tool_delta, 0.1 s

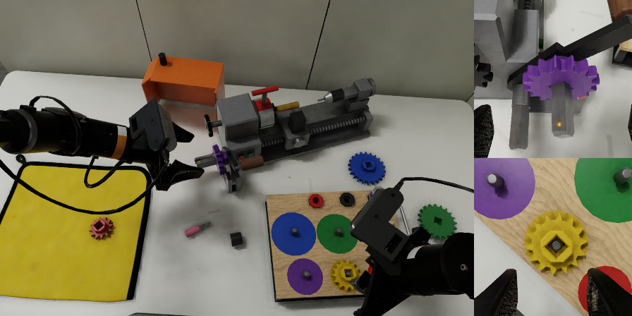R 203 584 132, -22 96 19, 68 1 73, 41. L -84 576 347, 80 57 18, 28 -9 -96, 78. Camera 708, 0 86 51, 100 0 0

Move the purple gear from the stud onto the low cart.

R501501497499500500501 L499499501500500500499
